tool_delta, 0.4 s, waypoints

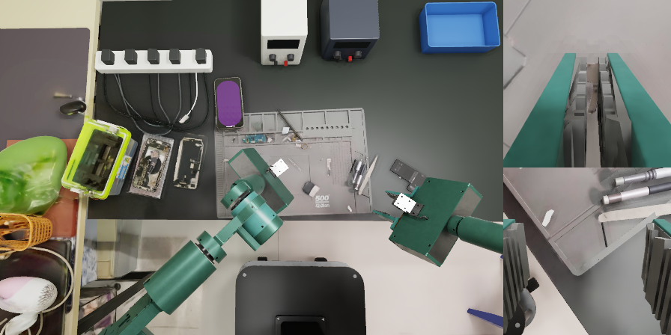R 284 691 6, -33 92 23, 57 0 82, 44. L 35 770 85, 26 94 22, 62 1 -78, 5. Camera 814, -3 99 13, 100 3 0

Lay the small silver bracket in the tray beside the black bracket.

R500500500500500500501 L473363496521512446495
